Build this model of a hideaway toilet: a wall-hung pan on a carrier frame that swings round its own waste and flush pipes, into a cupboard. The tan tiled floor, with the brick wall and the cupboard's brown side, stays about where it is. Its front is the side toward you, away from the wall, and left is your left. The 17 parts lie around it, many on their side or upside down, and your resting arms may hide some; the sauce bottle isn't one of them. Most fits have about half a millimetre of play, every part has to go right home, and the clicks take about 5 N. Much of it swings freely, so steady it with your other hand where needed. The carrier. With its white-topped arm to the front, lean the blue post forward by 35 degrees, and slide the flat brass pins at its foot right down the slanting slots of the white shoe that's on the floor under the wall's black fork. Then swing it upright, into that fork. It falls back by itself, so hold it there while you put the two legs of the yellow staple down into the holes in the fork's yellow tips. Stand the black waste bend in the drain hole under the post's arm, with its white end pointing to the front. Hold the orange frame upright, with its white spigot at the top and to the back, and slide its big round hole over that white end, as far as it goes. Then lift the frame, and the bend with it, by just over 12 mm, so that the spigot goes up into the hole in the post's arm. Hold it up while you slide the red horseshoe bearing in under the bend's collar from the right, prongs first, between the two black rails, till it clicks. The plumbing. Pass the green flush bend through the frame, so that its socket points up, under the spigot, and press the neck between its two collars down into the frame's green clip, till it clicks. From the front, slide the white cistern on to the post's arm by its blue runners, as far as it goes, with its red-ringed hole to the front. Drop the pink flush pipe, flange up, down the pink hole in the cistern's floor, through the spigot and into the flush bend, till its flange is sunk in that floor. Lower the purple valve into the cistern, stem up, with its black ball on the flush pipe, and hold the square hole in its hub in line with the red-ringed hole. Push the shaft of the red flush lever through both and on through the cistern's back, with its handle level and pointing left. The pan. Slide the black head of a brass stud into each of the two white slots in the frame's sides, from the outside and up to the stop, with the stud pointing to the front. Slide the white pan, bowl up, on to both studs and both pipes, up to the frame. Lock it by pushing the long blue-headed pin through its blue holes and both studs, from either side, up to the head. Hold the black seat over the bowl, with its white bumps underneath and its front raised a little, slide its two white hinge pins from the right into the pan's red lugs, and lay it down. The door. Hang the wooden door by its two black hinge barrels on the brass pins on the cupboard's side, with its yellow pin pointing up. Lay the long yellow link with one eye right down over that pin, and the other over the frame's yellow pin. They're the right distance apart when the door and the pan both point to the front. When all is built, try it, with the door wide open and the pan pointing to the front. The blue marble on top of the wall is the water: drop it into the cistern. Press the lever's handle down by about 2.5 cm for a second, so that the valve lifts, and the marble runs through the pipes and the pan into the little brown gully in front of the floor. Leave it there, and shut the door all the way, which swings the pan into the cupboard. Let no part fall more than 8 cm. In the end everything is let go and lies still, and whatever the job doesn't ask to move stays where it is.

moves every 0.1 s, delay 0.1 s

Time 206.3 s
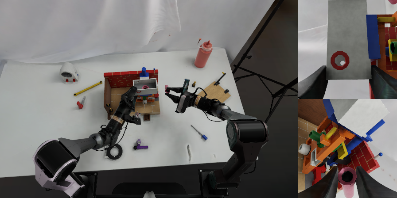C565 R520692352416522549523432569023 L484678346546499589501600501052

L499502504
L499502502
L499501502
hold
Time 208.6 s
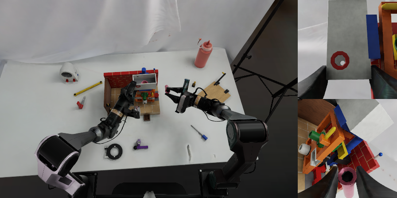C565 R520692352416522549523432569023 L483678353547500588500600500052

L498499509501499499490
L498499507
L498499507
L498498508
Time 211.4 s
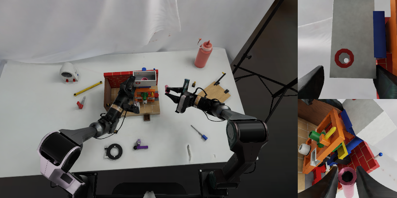C565 R520692352416522549523432569023 L482677358546497589502600502062

L502504497
L501504498
L501504498
L501504498
L498505490
L495505484
L494503482
L496501486
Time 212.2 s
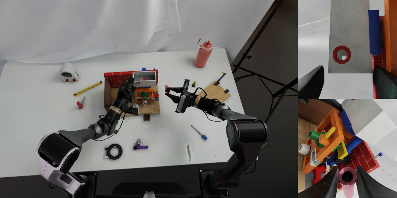C565 R520692352416522549523432569023 L480678356546499589501600501062

L497501488
L497501488
L497501488
L497501489
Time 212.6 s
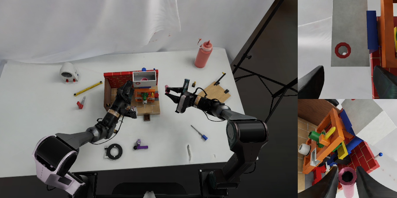C565 R520692352416522549523432569023 L479678352546498589502600501062

L497502489
L497502489
L498501490
L499501493
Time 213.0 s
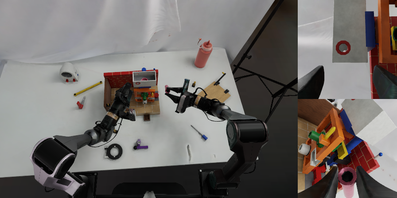C565 R520692352416522549523432569023 L478678350546498589502600501062

L500501495
L501502496
L501501497
L501501497
L501501497
L501502497
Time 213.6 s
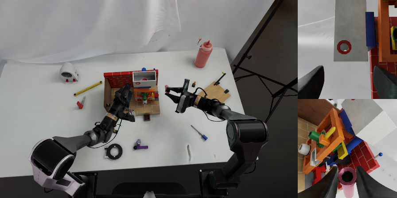C565 R520692352416522549523432569023 L477678349546498589502600501062

L501502498
hold
hold
hold
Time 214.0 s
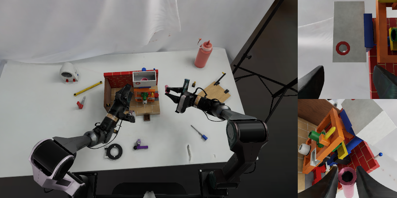C565 R520692352416522549523432569023 L478678348546499589501600501062

R499493509502503500490 L497500496496499495500
R498486518503506500490 L495500492491497490500
R497476527505510500490 L494501491488496486500
R498468533506512500490 L494504491487496486500
R499467530506512501490 L495506493488496488500
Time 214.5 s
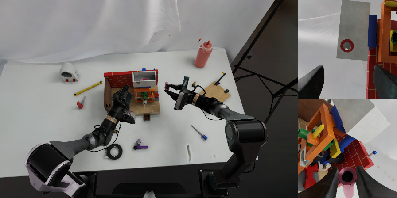C565 R519690358419522555527430567023 L476677346543500590511599495062

R499462528506512502490 L496506493489497489500
R498458528505512504490 L496506493489497489500
R497454529505513504490 L496506492489497489500
R498464520504509504490 L497505495492498492500
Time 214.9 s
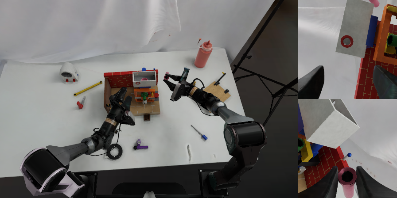C565 R519681367427518566536428559023 L475678343540504592524596486062

R499462516503509505490 L497506495492498492500
R498458516503510507490 L497506494491498491500
R497450519503512508490 L497507492490498490500
R498459513503508507490 L498506494492499493500
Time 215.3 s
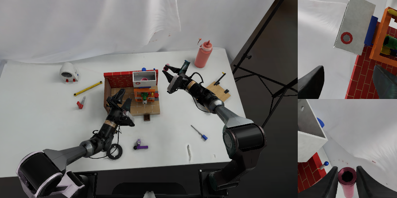C565 R518672373434514574545429554023 L473678341538507592533592480062

R497458510502508508490 L498506494492498492500
R496454509501508510490 L497507492491498491500
R495447509501510512490 L497507491489498489500
R492445507497510514490 L496509489487497487500
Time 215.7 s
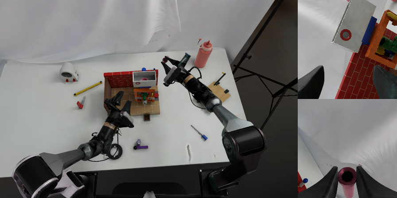C565 R516662377441509580556433549023 L472679339536510593542587474062

R489449504493510516490 L496510487486497485500
R487464500488509515490 L495512486485496484500
R486477497485507514490 L495512485485496483500
R485487494482506513490 L497510490489497488500
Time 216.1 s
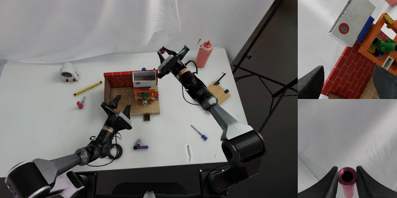C565 R512652379450510586570447548023 L471681335534517592556575466062

R484491491482506513490 L499507495493499494500
R482491487482505512490 L501504498496500498500
R481490484482504512490 L502503499
R479490481482503511490 L502503499
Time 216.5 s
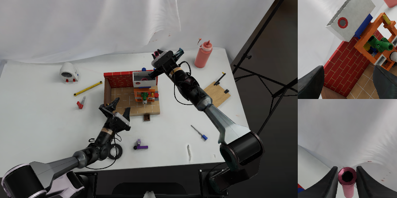C565 R506654376453525585579468553023 L470682333533520592562569462062

R479491478482504511490 L502502499
R479491475482503510490 L502501500
R480491473482503509490
R487489480489502507490
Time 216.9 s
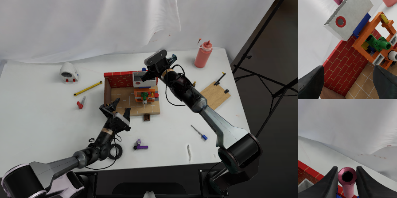C565 R498656369454541579583489554023 L470683333534522592562568461062

R490494483492501506490
R491499485493501505490
R489503483492500505490
R488505482492500505490
